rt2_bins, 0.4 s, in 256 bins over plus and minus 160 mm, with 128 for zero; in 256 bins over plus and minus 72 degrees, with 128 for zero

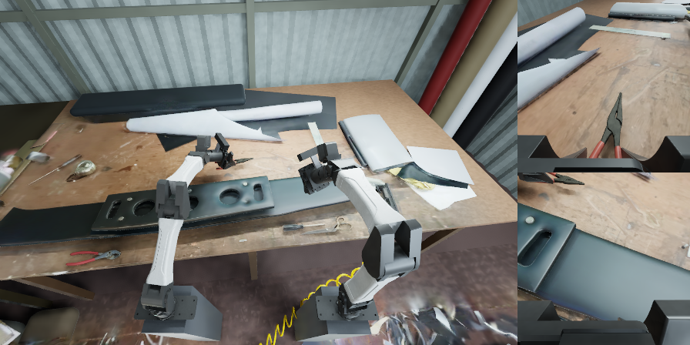R 380 -212 169, 48 28 -83, 50 -87 0, 38. L 636 132 53, 49 -74 -46, -85 -52 -7, 43. Camera -110 -13 872, 63 1 -77, 0 -100 0

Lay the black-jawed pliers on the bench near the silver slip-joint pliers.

0 128 128 128 128 128 128 115 130 126 154 126 122 127 255
